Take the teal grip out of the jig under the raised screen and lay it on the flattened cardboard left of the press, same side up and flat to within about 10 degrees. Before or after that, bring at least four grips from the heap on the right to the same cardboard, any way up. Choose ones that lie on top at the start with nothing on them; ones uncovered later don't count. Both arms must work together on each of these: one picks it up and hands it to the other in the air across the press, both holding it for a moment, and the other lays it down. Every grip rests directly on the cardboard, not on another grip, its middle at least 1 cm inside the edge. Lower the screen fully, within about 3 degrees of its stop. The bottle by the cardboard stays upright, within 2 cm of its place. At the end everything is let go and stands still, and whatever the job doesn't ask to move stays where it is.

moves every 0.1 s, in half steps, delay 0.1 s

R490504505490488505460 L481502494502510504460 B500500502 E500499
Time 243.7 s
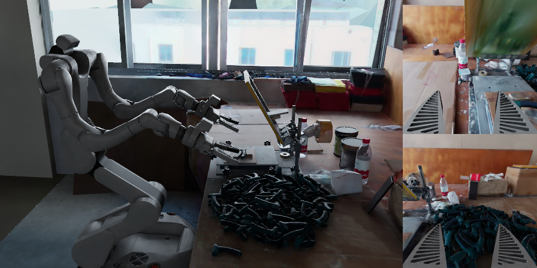C520 R541663622591539489489499401119e385649649 L552670743589544492491500400119e396649767 E500533

R483508512481476510460 L463504490507518505460
R477512506477470512460 L455508490509522507472
R476512500475472513460 L453512491509522507500
R478508500475472513466 L455510492509522507500
R478506504475470513491 L453510493507524507500
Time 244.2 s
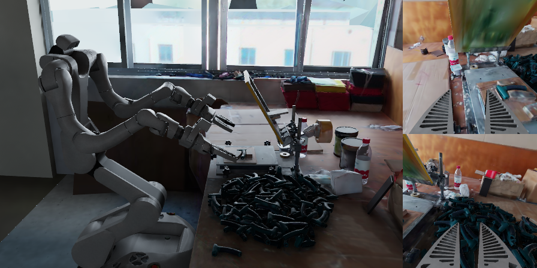C520 R536666627588547503512483402036e384649636 L543671739585549480475504403073e394648776 E500533

R480504500475472511500 L453508495507524507500
R480504500477472510500 L453508495509522507500
R480504502477470510500 L455508492509522505500
R482502502475470511500 L455510490509522505500
R482502502475472511500 L453510493509522507500
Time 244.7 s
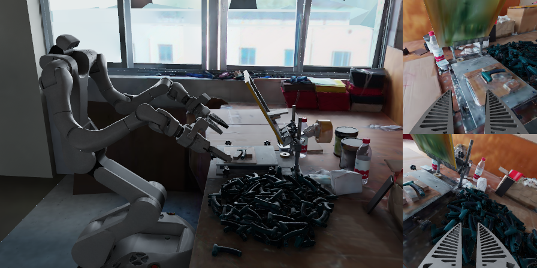C520 R530669630580558516540468414031e384644617 L531673736577555466455508411073e392644789 E500533

R484498500477472510500 L453508491509524507500
R484500498477472510500 L455508492509524507500
R486498497475472509500 L455508492509522507500
R486498499475470509500 L455506492509522505500
R486496499477470508500 L455504490509524505500
